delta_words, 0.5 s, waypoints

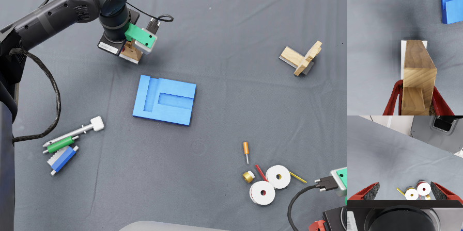R 305 727 -40, -2 99 -10, -97 -4 -23, 98. L -121 848 370, 1 100 0, -42 1 -91, 20. Camera 921, 0 97 22, 100 0 0

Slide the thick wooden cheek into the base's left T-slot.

R right 0 L right 39 down 4 near 9 cw 35 close 20
